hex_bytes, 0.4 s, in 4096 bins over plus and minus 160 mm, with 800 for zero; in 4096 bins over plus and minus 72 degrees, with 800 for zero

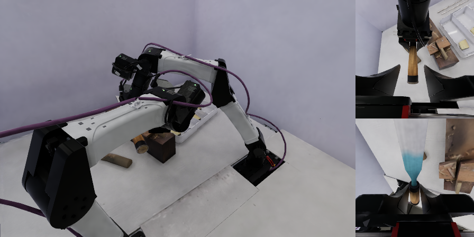R -172 442 557, -41 90 -15, 77 43 47, 27. L -111 391 495, -60 38 71, 79 41 46, 63. Camera 633, 0 60 80, 100 0 0

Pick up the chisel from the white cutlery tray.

8028077FA800800800FFF6C97EFA028078007FD560
